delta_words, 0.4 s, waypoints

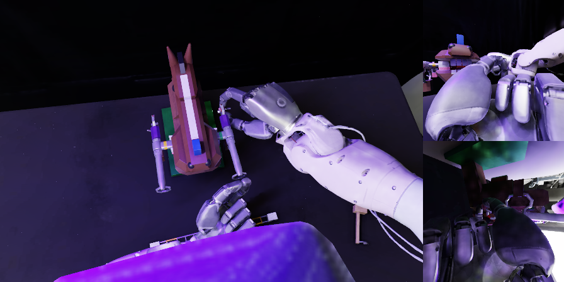R 27 671 391, -78 56 28, 12 57 -81, 9, tips -44 -83 191, -42 -102 195, -27 -77 97, -7 -80 92, 12 -87 82. L 57 643 217, 32 -77 55, 84 50 20, 0, tips -40 88 182, -40 99 188, -27 81 96, -7 82 90, 12 88 79. Camera 798, 0 91 42, 100 0 0

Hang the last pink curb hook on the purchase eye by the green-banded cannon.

R down 3 near 3 tipnear 9 ccw 2 tipleft 1 close 9t500500500i500500500 L right 0t500499500i500499500m500500500
